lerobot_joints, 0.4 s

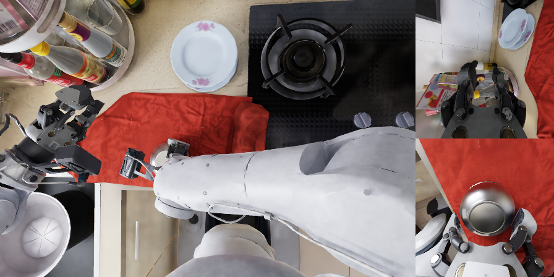R joints 27 -112 -39 -94 42 21 21, 244 196 20, 11 35 -93, 96 -29 0, 119. L joints 75 41 -47 -135 60 27 24, 379 283 268, 77 -56 -32, -43 -9 -90, 29. Camera 298 7 700, 2 12 -99, 1 -99 -12
{"right_j1.pos": 27.1, "right_j2.pos": -112.5, "right_j3.pos": -38.6, "right_j4.pos": -93.6, "right_j5.pos": 42.0, "right_j6.pos": 21.3, "right_j7.pos": 21.4, "right_grip.pos": 99, "left_j1.pos": 75.1, "left_j2.pos": 41.3, "left_j3.pos": -46.9, "left_j4.pos": -134.7, "left_j5.pos": 59.9, "left_j6.pos": 27.3, "left_j7.pos": 24.5, "left_grip.pos": 24}

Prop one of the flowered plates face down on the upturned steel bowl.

{"right_j1.pos": 32.7, "right_j2.pos": -100.4, "right_j3.pos": -30.9, "right_j4.pos": -105.9, "right_j5.pos": 37.7, "right_j6.pos": 24.5, "right_j7.pos": 27.0, "right_grip.pos": 100, "left_j1.pos": 76.8, "left_j2.pos": 39.1, "left_j3.pos": -47.6, "left_j4.pos": -134.1, "left_j5.pos": 61.7, "left_j6.pos": 28.7, "left_j7.pos": 23.3, "left_grip.pos": 25}
